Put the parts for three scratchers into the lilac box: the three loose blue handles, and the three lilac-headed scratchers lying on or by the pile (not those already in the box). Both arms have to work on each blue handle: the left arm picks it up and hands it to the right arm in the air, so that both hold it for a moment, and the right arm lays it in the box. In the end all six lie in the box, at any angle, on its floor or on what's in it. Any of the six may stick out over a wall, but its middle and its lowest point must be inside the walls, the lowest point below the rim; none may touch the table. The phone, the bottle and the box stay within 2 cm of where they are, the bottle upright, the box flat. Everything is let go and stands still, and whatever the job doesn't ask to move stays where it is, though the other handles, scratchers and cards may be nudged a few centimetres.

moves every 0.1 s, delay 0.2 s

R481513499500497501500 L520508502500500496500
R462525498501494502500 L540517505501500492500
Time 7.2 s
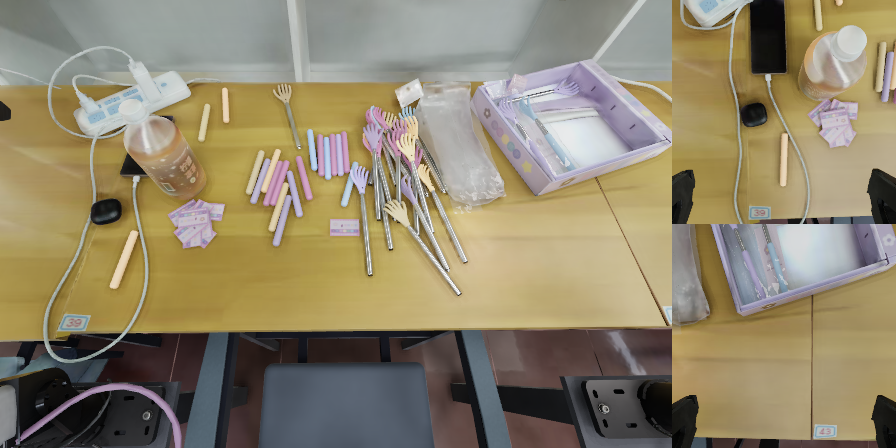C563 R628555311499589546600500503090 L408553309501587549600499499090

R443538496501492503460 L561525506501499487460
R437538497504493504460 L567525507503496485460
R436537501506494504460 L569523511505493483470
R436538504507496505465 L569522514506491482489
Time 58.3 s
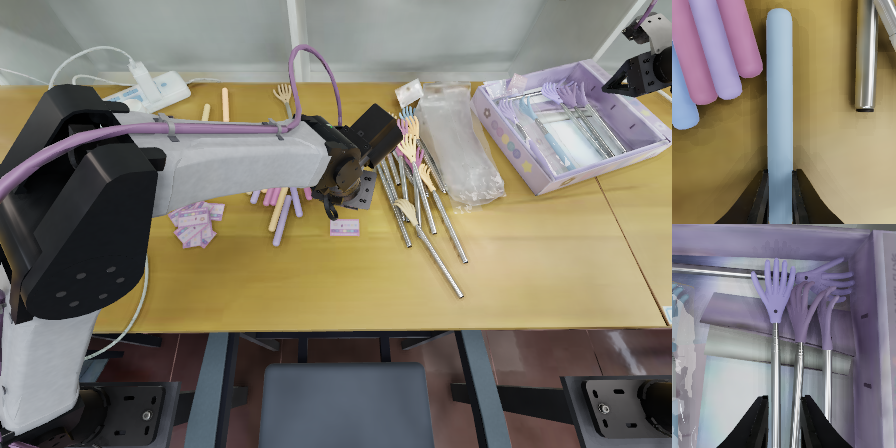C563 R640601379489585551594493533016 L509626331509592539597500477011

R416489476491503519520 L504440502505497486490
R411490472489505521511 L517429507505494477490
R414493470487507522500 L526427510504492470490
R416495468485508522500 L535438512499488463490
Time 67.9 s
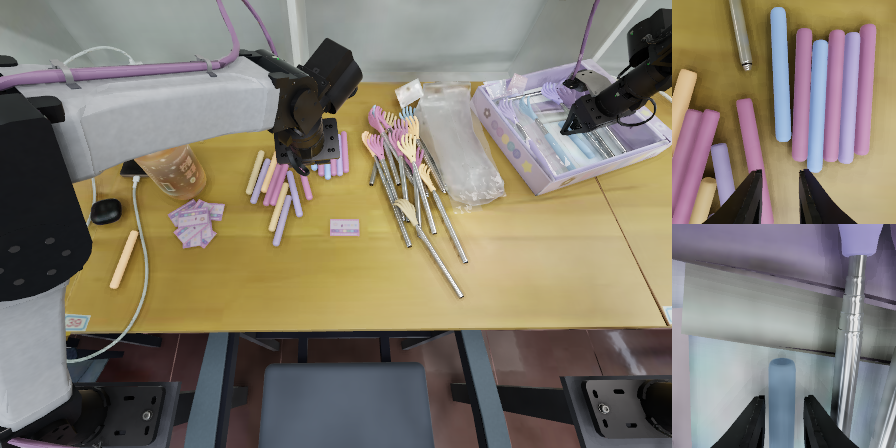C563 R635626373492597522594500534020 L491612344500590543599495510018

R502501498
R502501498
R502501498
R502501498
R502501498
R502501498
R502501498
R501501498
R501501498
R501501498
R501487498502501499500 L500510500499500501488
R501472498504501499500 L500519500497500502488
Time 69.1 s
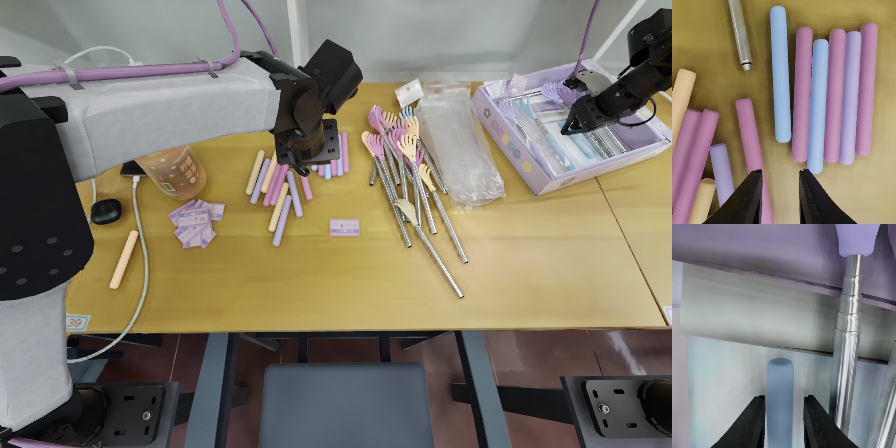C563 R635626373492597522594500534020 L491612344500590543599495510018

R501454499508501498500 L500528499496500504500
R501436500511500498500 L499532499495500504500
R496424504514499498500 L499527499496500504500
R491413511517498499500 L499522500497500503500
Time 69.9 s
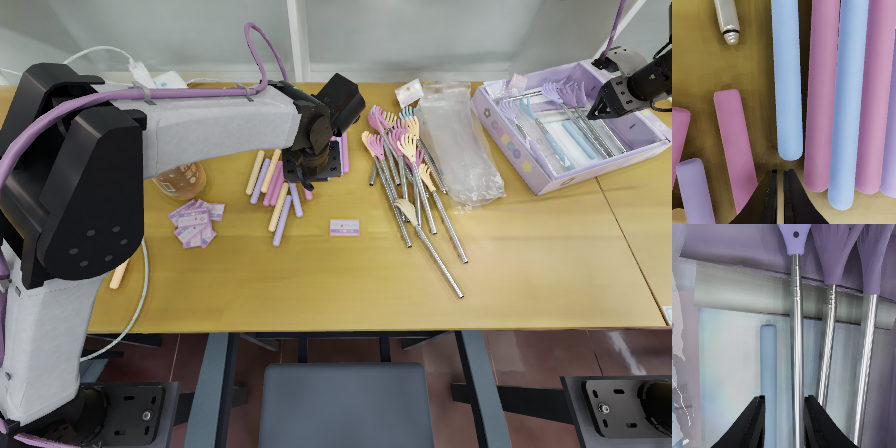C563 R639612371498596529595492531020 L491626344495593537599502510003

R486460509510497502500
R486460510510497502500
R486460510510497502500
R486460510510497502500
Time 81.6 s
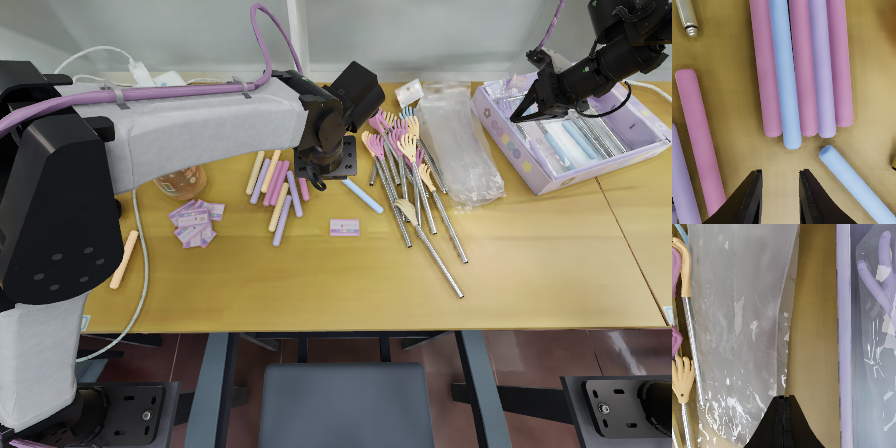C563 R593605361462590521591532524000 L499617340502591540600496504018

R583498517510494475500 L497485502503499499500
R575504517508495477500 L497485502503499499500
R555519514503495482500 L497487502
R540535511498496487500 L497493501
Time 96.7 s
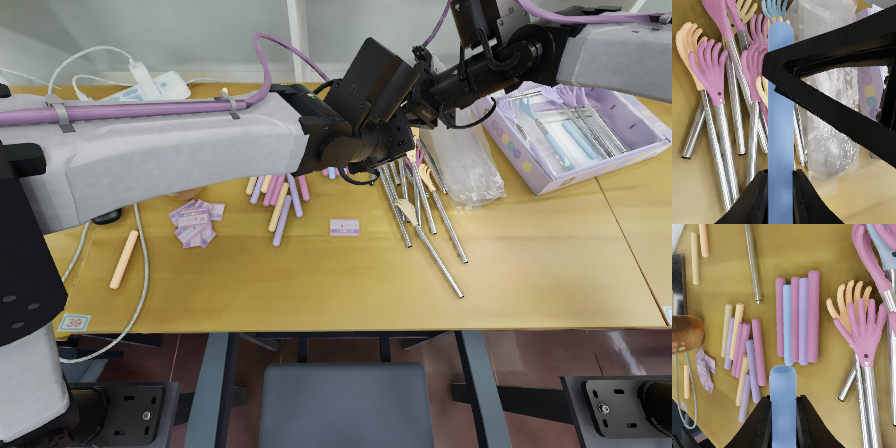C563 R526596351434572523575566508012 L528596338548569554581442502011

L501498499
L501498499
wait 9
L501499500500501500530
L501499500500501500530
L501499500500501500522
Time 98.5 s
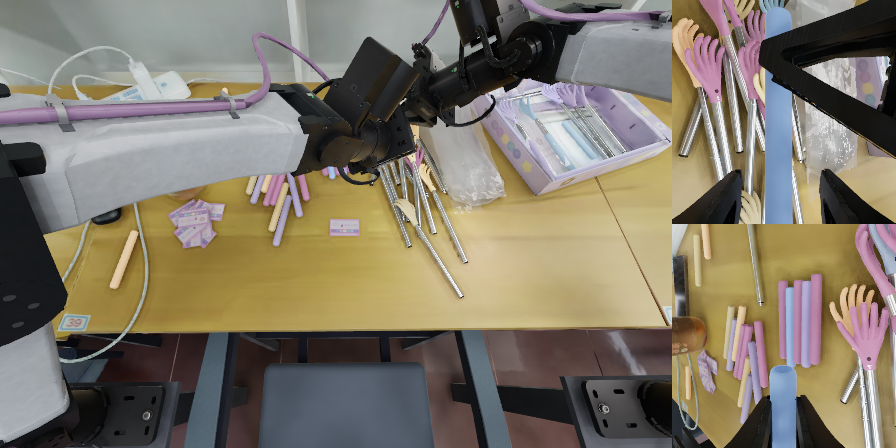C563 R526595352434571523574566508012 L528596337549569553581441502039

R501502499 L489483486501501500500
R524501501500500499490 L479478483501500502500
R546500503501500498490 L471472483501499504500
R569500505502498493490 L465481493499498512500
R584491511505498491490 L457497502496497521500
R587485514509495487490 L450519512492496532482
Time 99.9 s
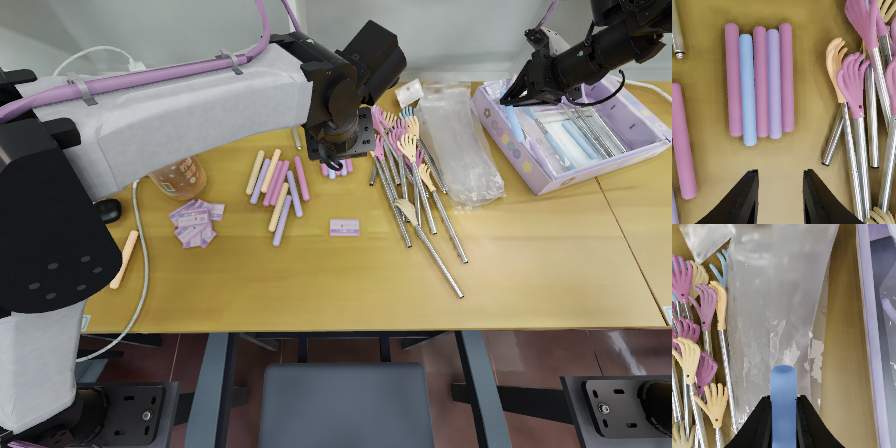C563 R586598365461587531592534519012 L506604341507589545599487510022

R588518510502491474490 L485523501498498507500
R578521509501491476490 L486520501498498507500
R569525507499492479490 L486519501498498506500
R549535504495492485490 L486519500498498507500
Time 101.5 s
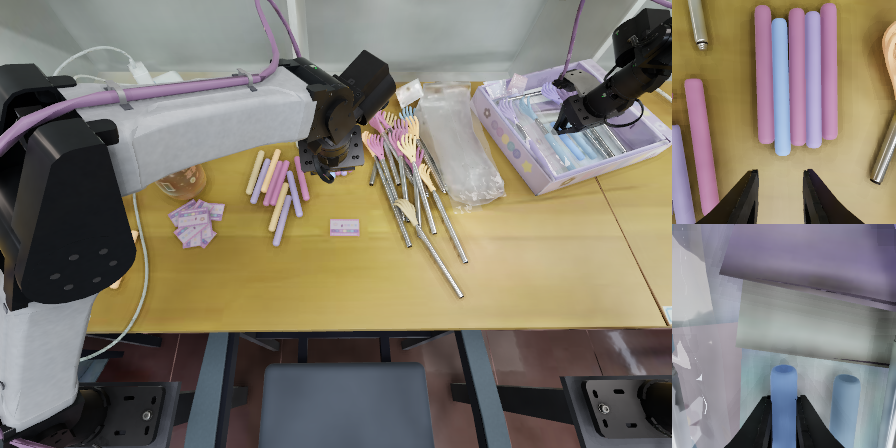C563 R628626373492597523594500533012 L501613341499590543599495512022

R505505494497500500508 L501498501
R505505495497500500506 L501498501
R504504495 L501498501
R503503496 L501498501
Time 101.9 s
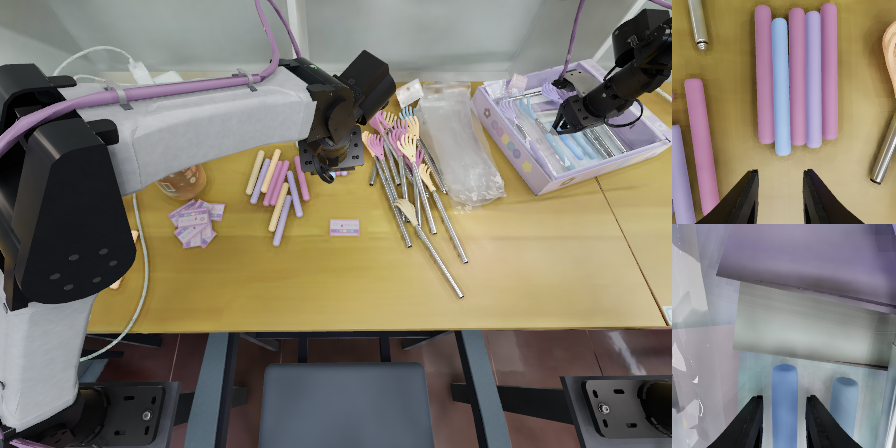C563 R629626373492597523594500533021 L501613341499590543599496512022

R502503496 L501498501
R501503496 L501498500
R501503497 L501498500
R500502497 L501498500
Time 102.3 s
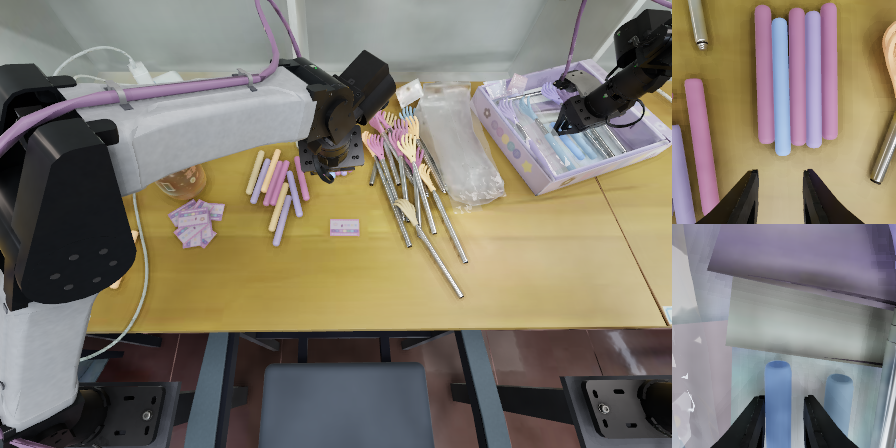C563 R630626373492597522594500534020 L501613341499590543599496512022

R500502497 L501498501
R500503497 L501498501
R500502497 L501498501
R500502497 L501498501
R500502497 L501498500
R500502497
R500502497
R500502498
R500502498
R500502498
R500502498
R500488498502500500500 L502509499498500501500
R500473498505500499500 L504518497497500502500
R500455498508500499500 L504529497496500503500
R500437499512500498500 L502541495494501505500
R499425508516500498500 L501544494493501506500
R498416515520499498500 L502538496494500505500
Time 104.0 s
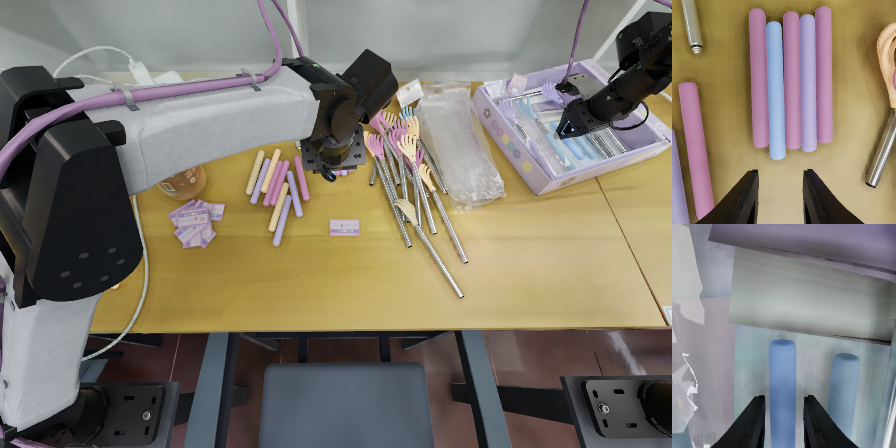C563 R630625369493598519594500533020 L502614342499590543599496511022

R498426517520499498500 L503527497496500503500
R497439515517499499500 L502520496497500502500
R497455514514499499500 L501515495
R497464512512499500500 L501513496
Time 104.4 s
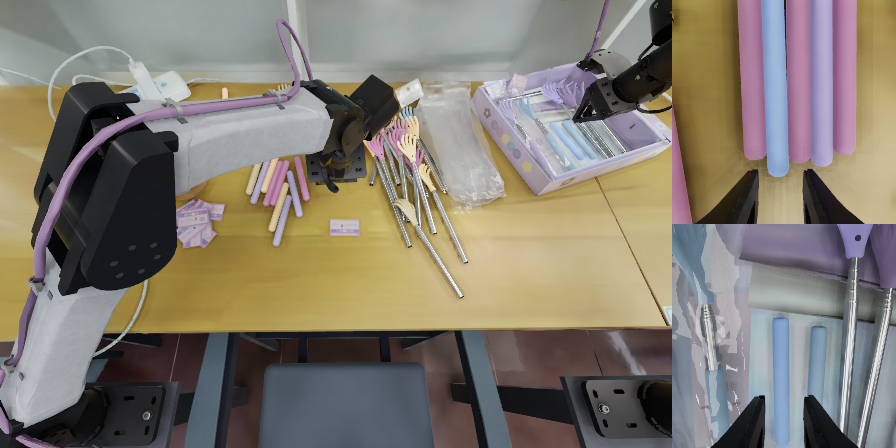C563 R630611369494596527594496533020 L502623342495592539599500511022

R497467513511499500500 L499513500498499501500
R497467513511499500500 L497513504499499500500
R497466513512499499500 L496513507499498500500
R497466514512499499500 L497514509
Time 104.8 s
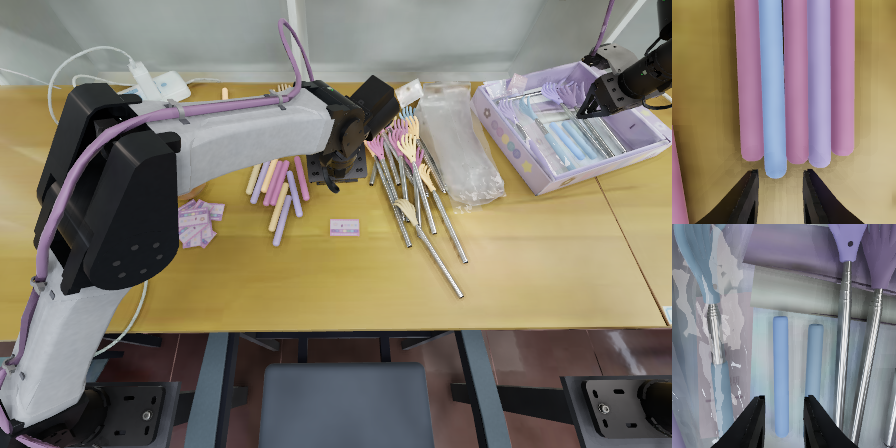C563 R630609369494596527594496533020 L502623342495592539599500511022

R498467514512499499500 L496514510499497500500
R497474511509499500500 L495514508
R497485508506499500500 L495513503
R497497504 L497513501
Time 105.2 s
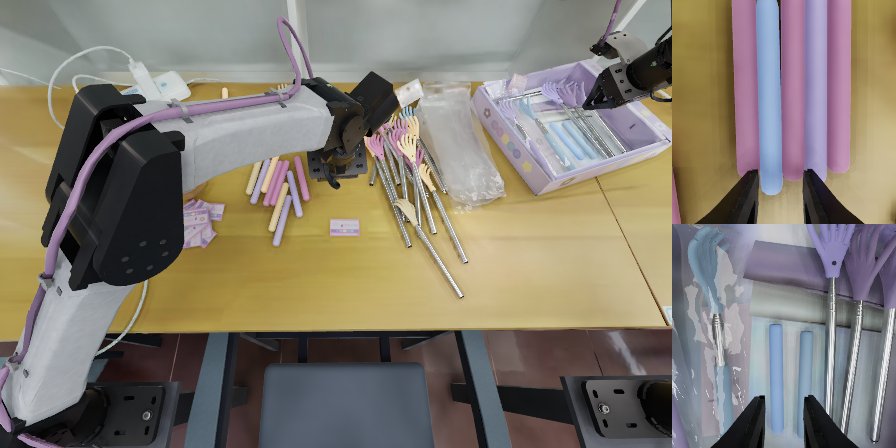C563 R631603370495594534594493532020 L502624345496591540599499513022

R498502502 L497513500
R499503501 L497514499
R499503500 L497514499
R499503500 L497514499
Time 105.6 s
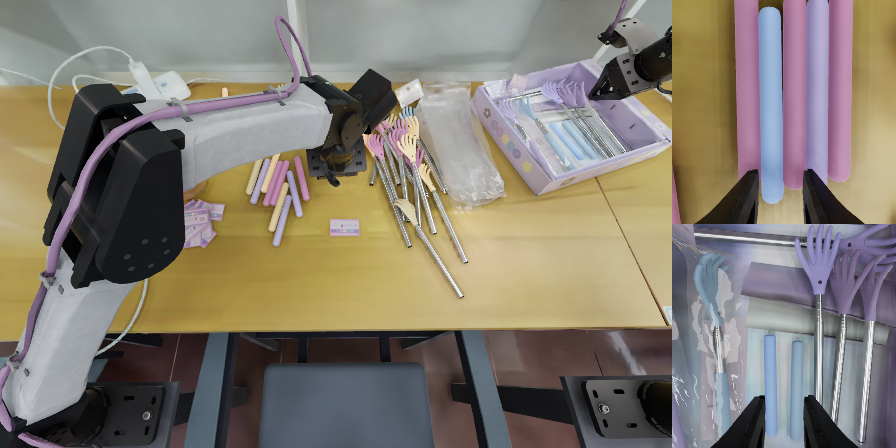C563 R631600372496593538594491532020 L502623346496591541599499513022

R499503500 L497512499
R499503500 L497509499
R499503500 L496509498
R499503499 L497508498
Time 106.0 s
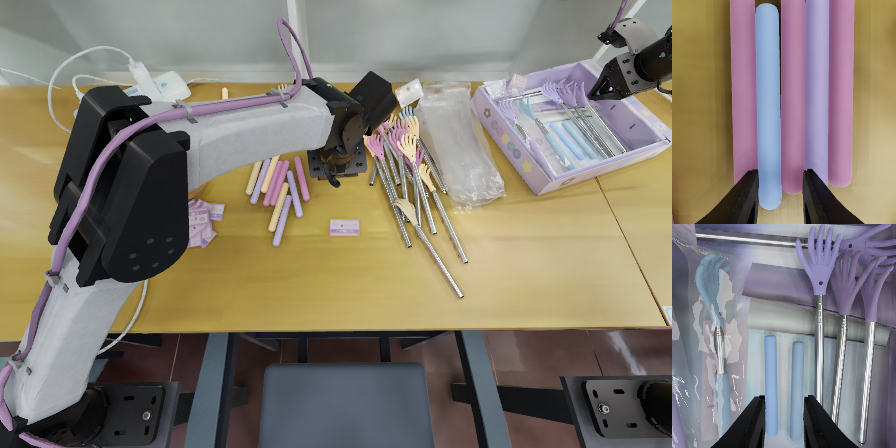C563 R631600372495593538594492532020 L502624346496591540599499513022

R500503499 L496508498
R500503499 L496508498
R500503499 L496508498
R500503500 L497507497
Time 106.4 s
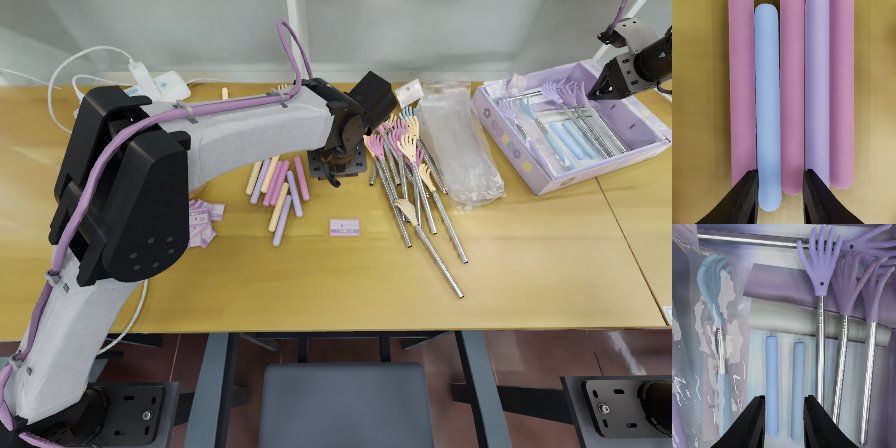C563 R631600372495592538594492532020 L502625346496591540599498513022

R500503499 L496507497
R500503500 L497507497
R500503500 L497507497
R500502500 L497507497
R500503500 L497507497
R500502500 L497507497
R500502499 L497507497
R500502500 L497507497
R500502500 L497500497499500501500
R500502500 L497493497500500500500
L498490491500501500500
L500487485500502500500
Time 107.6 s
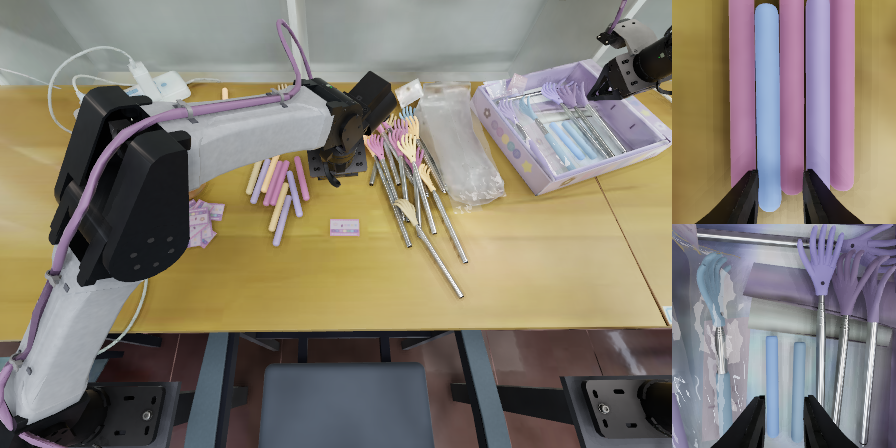C563 R631601372495593537594492532020 L502625346496591541599498514022

L502488476498504501500
L503488468496505503500
L503488467496506504500
L504489466495506504500
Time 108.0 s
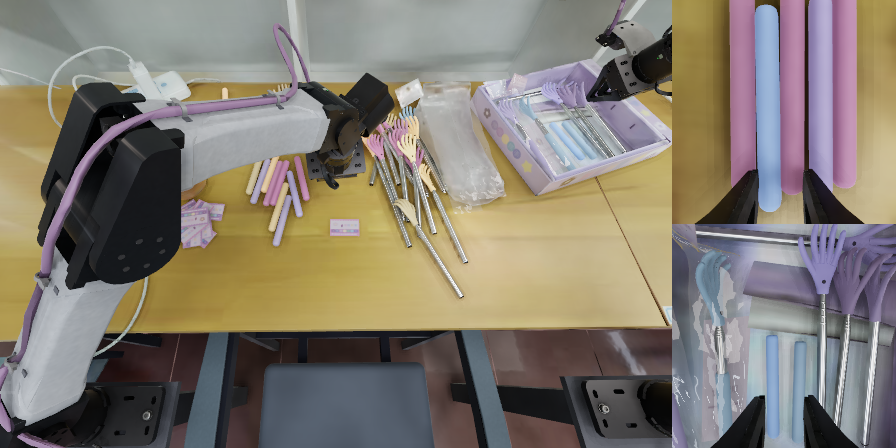C563 R631601372495593537594492532020 L502625345497591542599497514022

L502491476496504503500
L499493485496503502500
L498497489495502502500
L498501490495501502500
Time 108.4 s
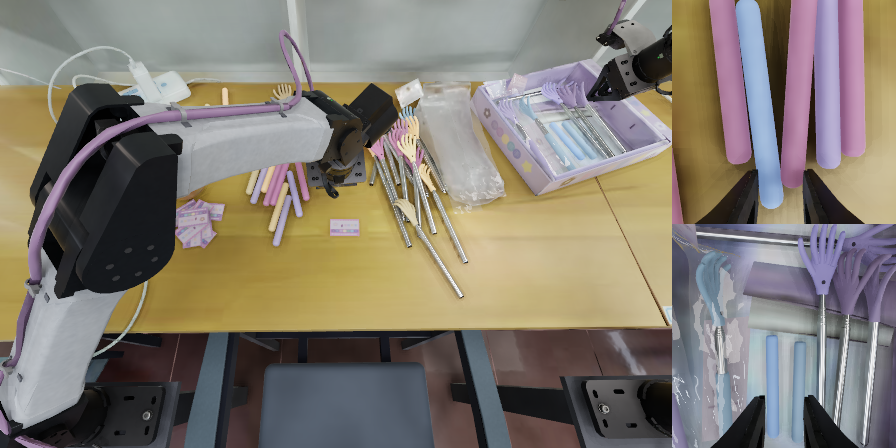C563 R631601372495593537594492532020 L502625342495591542599500512022

L500503489495502502500
L500505490494502503500
L500505490495502503500
L500505489495502502500
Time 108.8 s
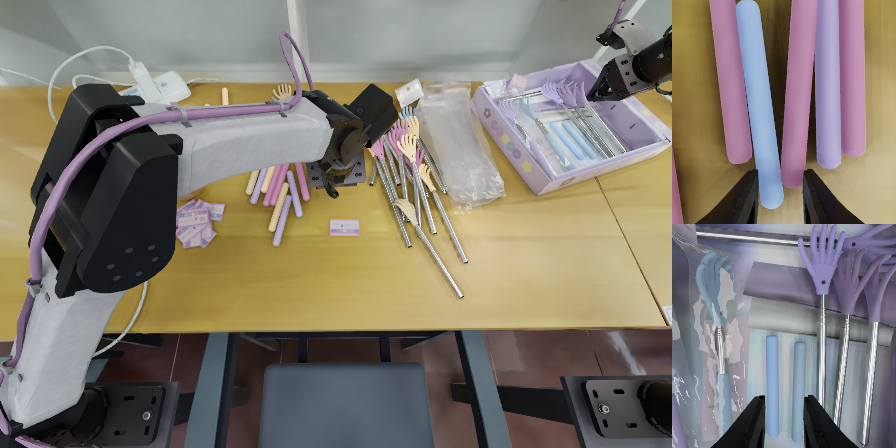C563 R631601372495593537594492532020 L502625342495591541599500512022

L499505490495502502500
L500505489495502502500
L500505490495502502500
L499505490495502502500
L499505489496502502500
L500505489496502502500
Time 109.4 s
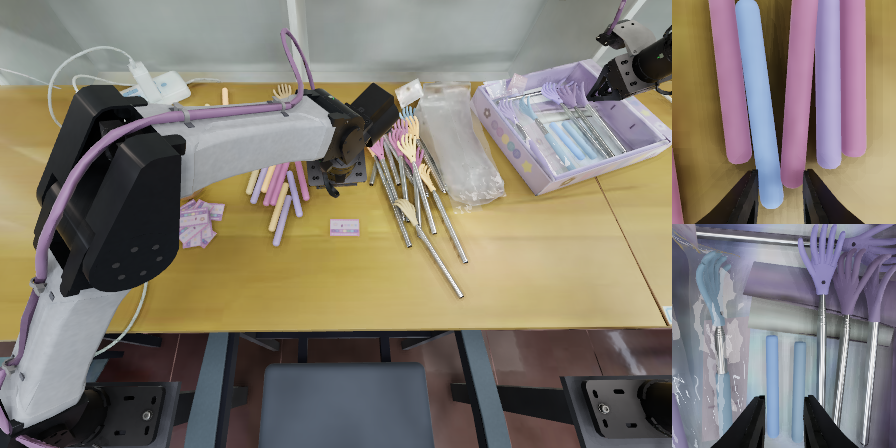C563 R631601372495593537594492532020 L502625342494591541599501512022

L500505489496502502500
L499505490496502501500
L499505490496502501500
L498505491496501501500
L499505491496501501500
L498505491496501501500
L498505491496501501500
L498505491496501501500
L498505491496501501500
L498505491496501501500
L498505491496501501500
L498505491496501501500
L498505491496501501514
L498505491496501501514
L500499496499501501508
L502498498
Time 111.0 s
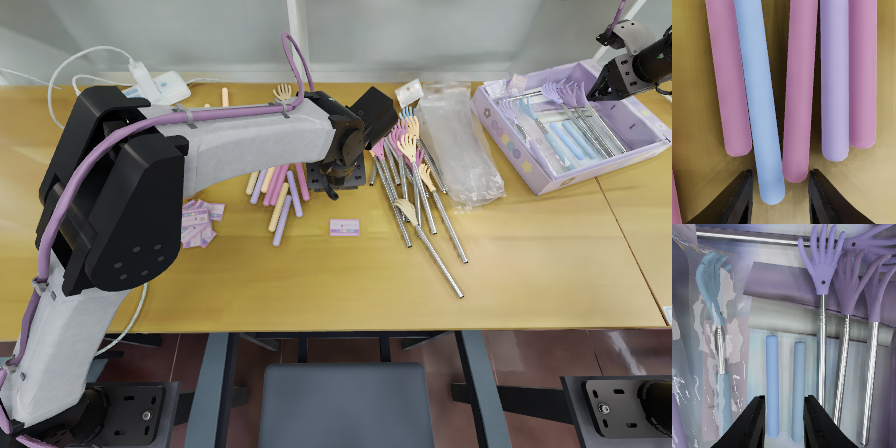C563 R631601372495593537594492532020 L501627340493592538599502511031

L502498499
L502499499
L505498493499502500500
L508497487499503500500
L508497485499504500500
L509496483499504500500
L505497485498503500500
L501498488497502501500
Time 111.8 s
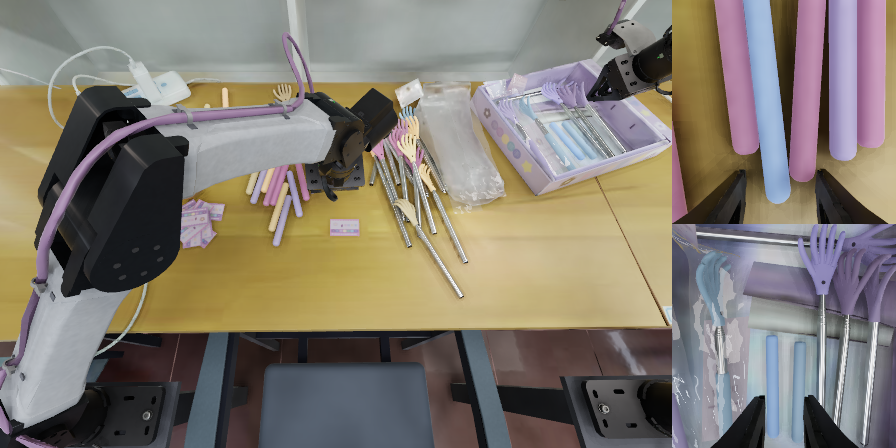C563 R631601372495593537594492532020 L501627340492592539599503512035

L499498489496502500500
L498499490496502501500
L498499490496502501500
L498499490496502501500
L498499490496502501500
L498499490496502501500
L498499490496502501500
L498499490496502501500
L498499490496502501485
L498499490496502501485
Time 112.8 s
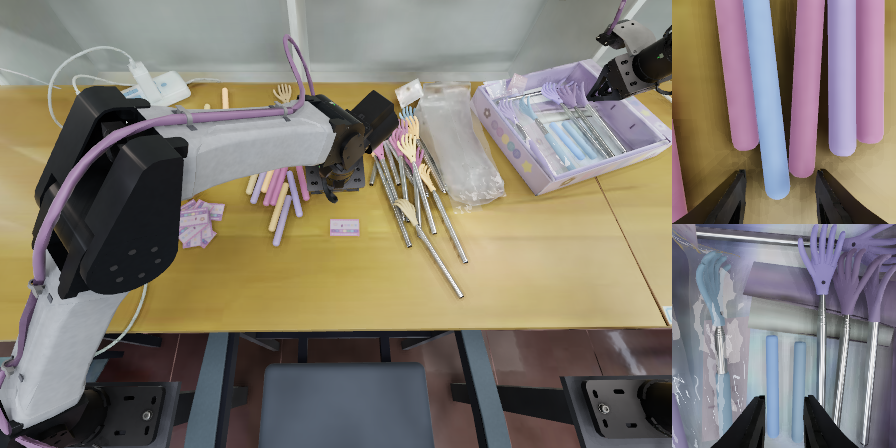C563 R631601372495593537594492532020 L501627339492592539599503512035

L497499490497502502491
L494498491497501503500
L494498491497501503500
L494498491497501503500
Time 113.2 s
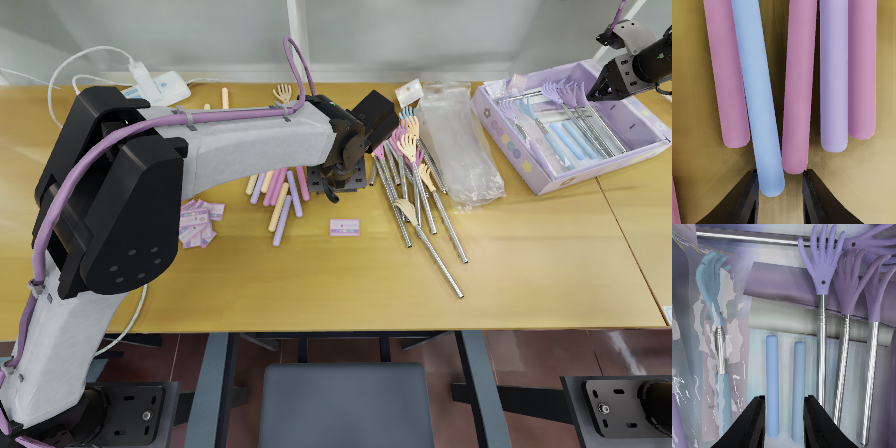C563 R631601372495593537594492532020 L502627339494592538599502511022

L494498492497501503500
L495499492498501503500
L495498493498501503500
L495498494498501502500
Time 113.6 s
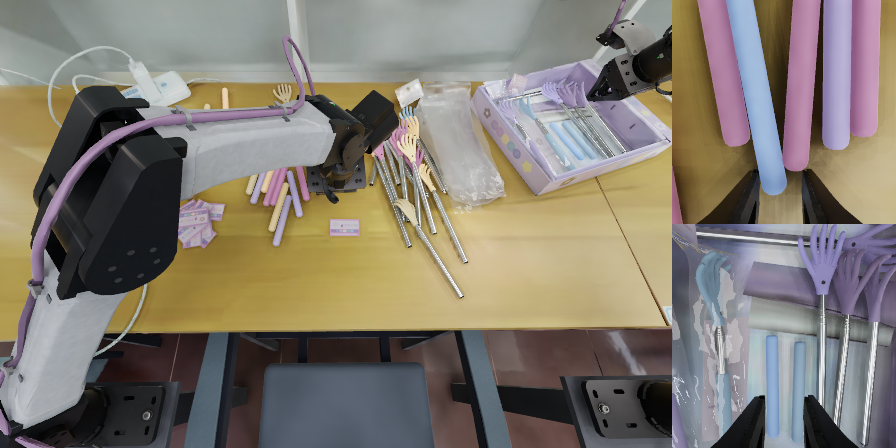C563 R631601372495593537594492532020 L502627338494592538599502511021

L496498495
L497499496
L498498498
hold
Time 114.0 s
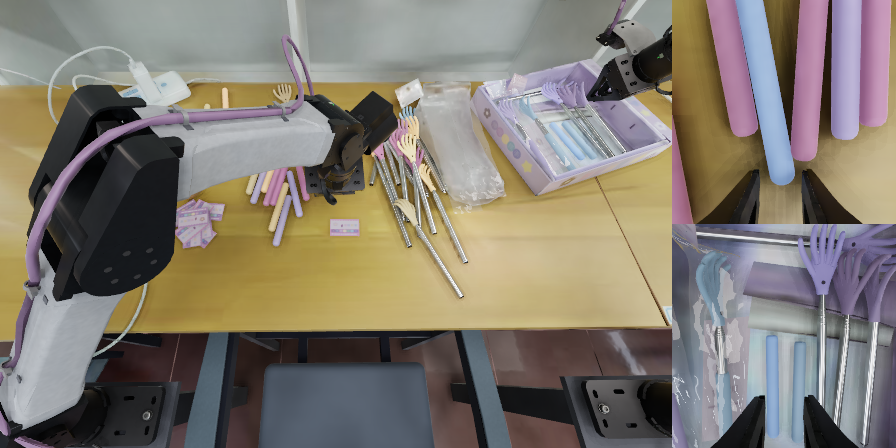C563 R631601372495593537594492532020 L501627337493593536599503510021

hold
hold
hold
hold
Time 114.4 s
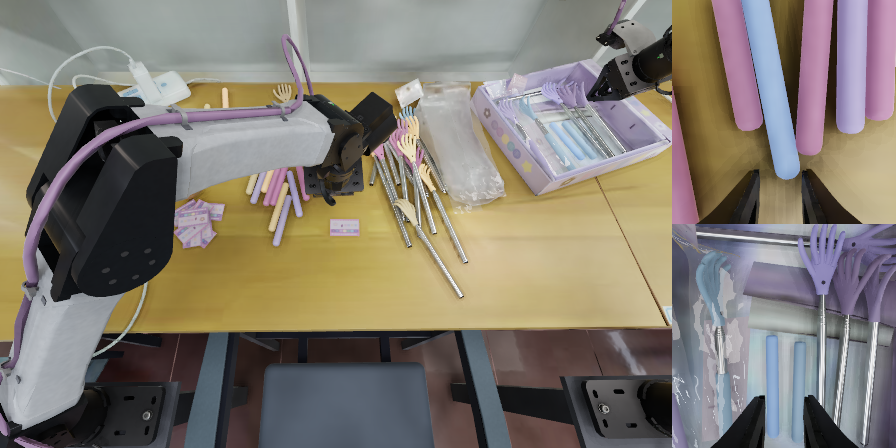C563 R631601372495593537594492532020 L500627336493593535599504510021

hold
L501499501
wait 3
L500499505502497499500
L499499508502493498500
L498499512503490496500
L498499516503487495500
L501500518504488495500
L501500520505488494500
L502500520506491495500
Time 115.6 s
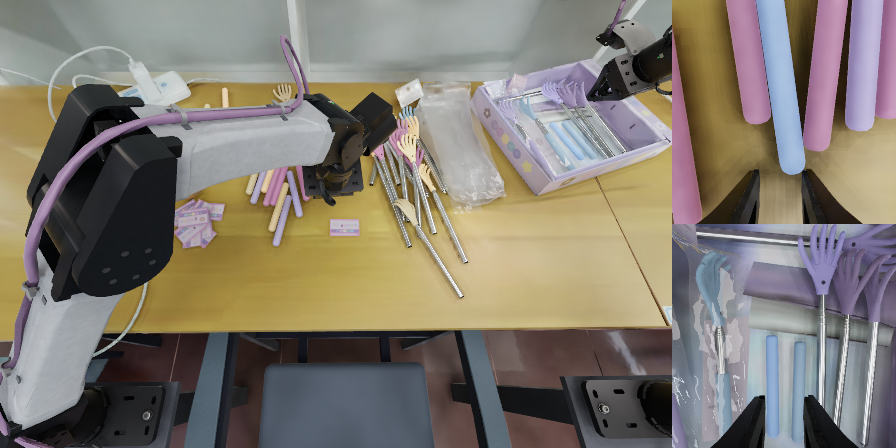C563 R631601372495593537594492532020 L500627336492594533599503515021

L502500520506493495500
L502500520506494496500
L502500520506495496500
L502499520506495496500
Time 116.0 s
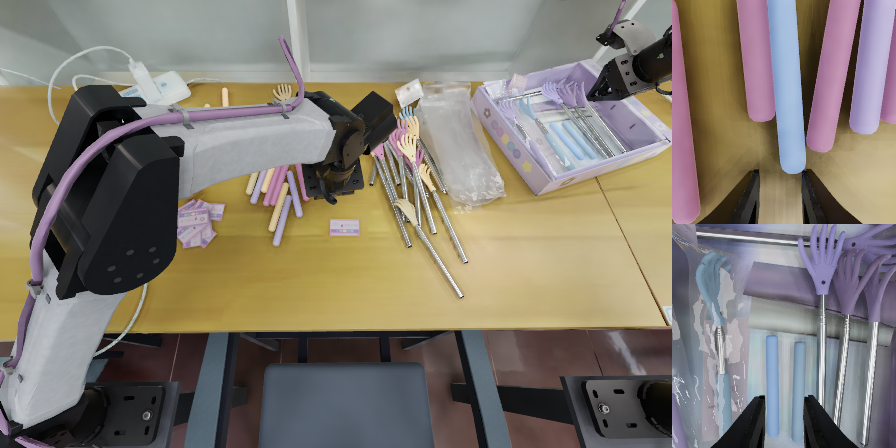C563 R631601372495593537594492532020 L500627335491594532598502520021

L502499520506495496500
L502499520506496496500
L502499520507496497500
L502499520507496497500
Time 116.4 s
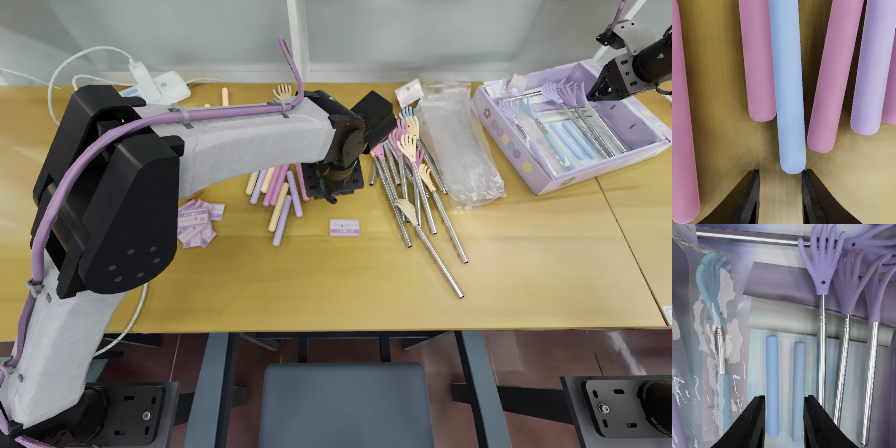C563 R631601372495593537594492532020 L500627335492595532598502521021

L502499520507496497500
L502499520507496497500
L502499520507496497500
L502499520507496497500
L502499520507496497500
L502499520507496497500
L502499520507497497500
L502499520507497497500
L502499520507497497500
L502499520507497497500
L504499513506498498500
L505499506506499499500
L505499501505500499500
L506499496504501499500
L505498497504501499500
L506496496503501499500
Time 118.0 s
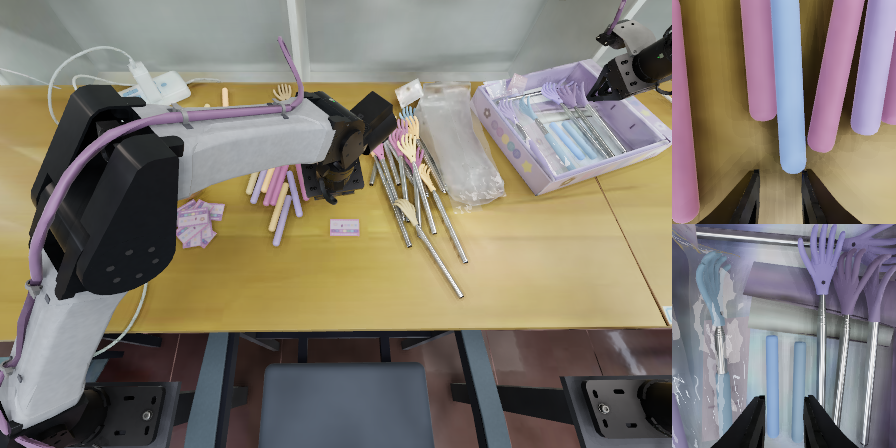C563 R631601372495593537594492532020 L500627335492594533598501521021

L506495495
L506495495
L506495495
L507495496
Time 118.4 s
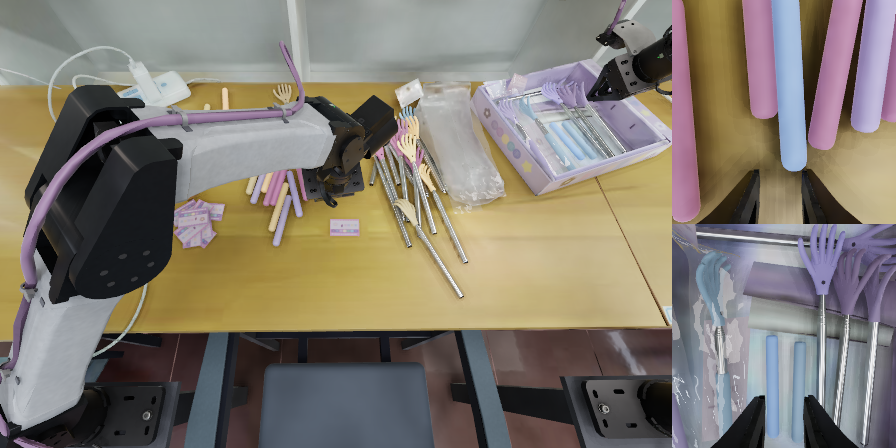C563 R631601372495593537594492532020 L499627335491593535598502521021

L505496499
L503496502
L503496503501500498500
L503497504
L504497503
L504497502
L505497502
L505497502
L505497502
L504497502
L504497503
L504497503
L504497502
L504497502
L504497502
L504497502
L504497503
L503497503
L503497503
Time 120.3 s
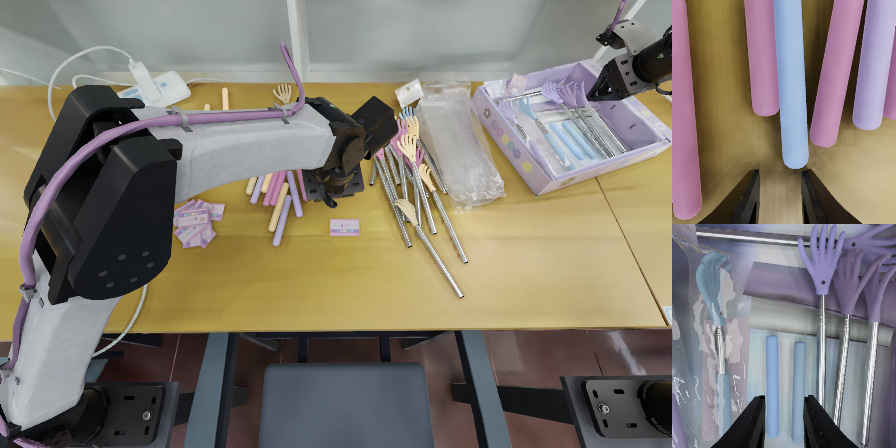C563 R631601372495593537594492532020 L499627335491593535598502521021

L502497503
L502497503
L502497503
L502497503
L503495504502499498500
L504494505503499498500
L504492506503499498500
L505491506503499497500
L505491506503499497500
L504491507503499498500
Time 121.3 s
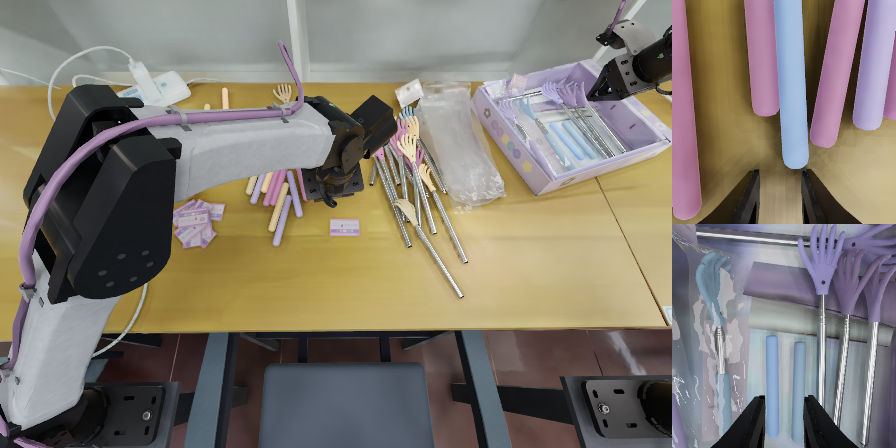C563 R631601372495593537594492532020 L500627335491594534598501521021

L504491507503499498500
L504491507504499498500
L503492507504499499500
L502493507504499499500
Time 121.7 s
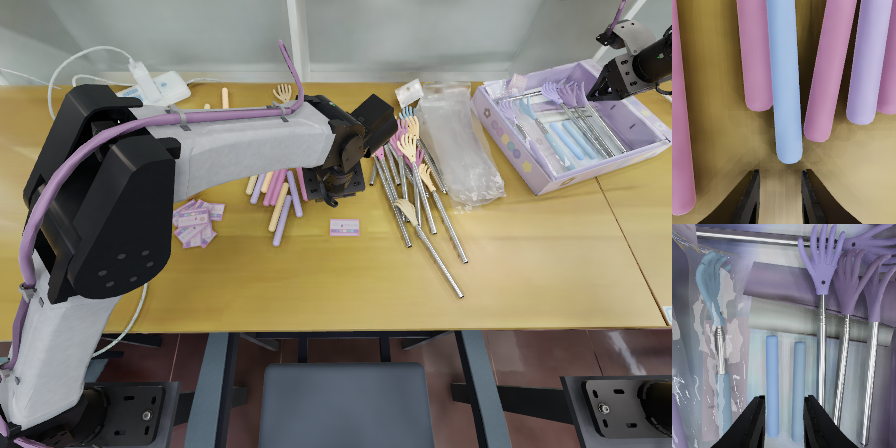C563 R631601372495593537594492532020 L500627334493594533598500521021

L502494507504499499500
L501496506503499500500
L500498505
L500499503
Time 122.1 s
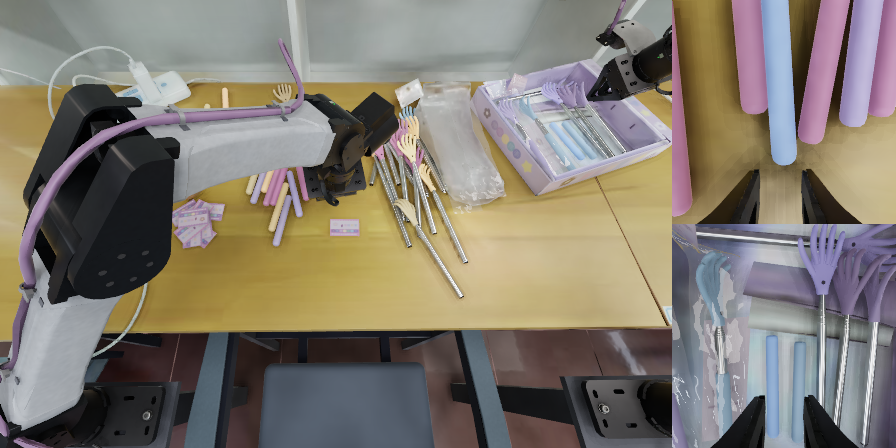C563 R631601372495593537594492532020 L501626335493594534598499521021

L499502501
L498502501
L498502501
L498502501
L498502500
L499502500
L499502500
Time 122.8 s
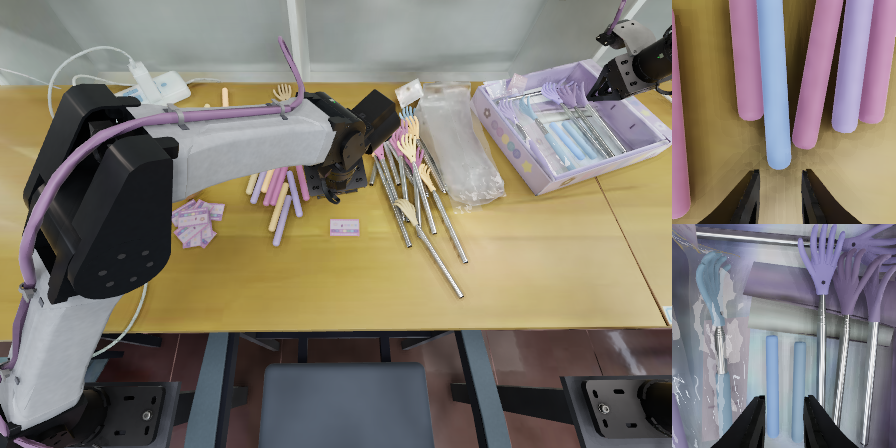C563 R631601372495593537594492532020 L501625336494593536598499521021

L499503500
L499503499
L499503499
L499503499
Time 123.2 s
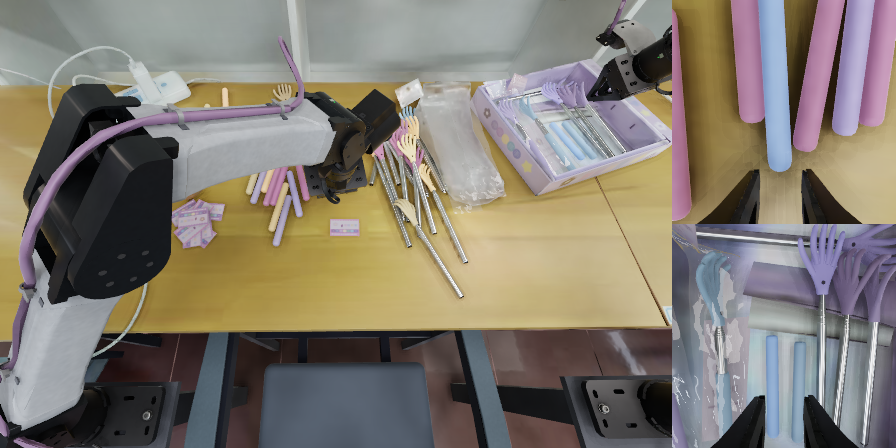C563 R631601372495593537594492532020 L501625336493593536598499522021

L499503499
L499503499
L499502499
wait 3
L498501502
L496502505500499500500
L496502508
L495502512501498499500
L495500514
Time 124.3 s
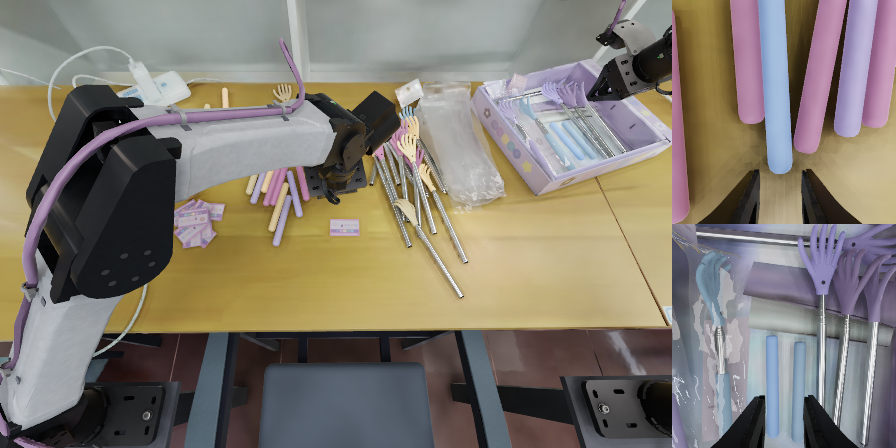C563 R631601372495593537594492532020 L501626336493593536598499522021

L497498514502498498500
L499498511
L501498507
L502498505
